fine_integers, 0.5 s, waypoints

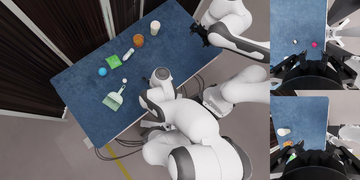R 336 -251 316, 1 0 -100, -100 -2 -1, 85. L 274 86 119, -1 0 -100, -100 2 1, 56. Camera 157 336 1144, 18 -15 -97, -60 -80 1
33649,-25093,31576,-22425,21909,-188,8492,27411,8598,11901,21972,-22427,-138,5614

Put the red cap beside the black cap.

33650,-25093,31576,-22424,21909,-188,8491,27433,7988,2336,21989,-22388,-76,5600
